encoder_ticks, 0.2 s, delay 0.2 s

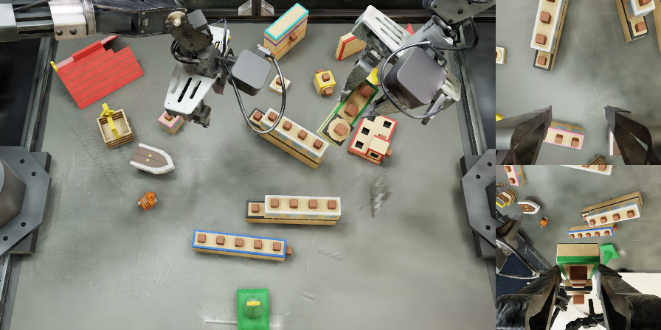R joints -22 -21 21 24 66 -90, 56 -129 279, -22 53 -82, -49 -79 -37, 31. L joints 20 7 9 -8 65 45, 126 73 148, -8 -20 -98, -94 34 1, 54. Camera -267 12 839, 38 0 -92, 1 -100 0
1797,1810,2283,2324,2802,1026,31,2272,2124,2156,1961,2791,2562,54

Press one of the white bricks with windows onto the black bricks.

1781,1808,2284,2370,2817,958,0,2277,2179,2094,1945,2804,2602,54
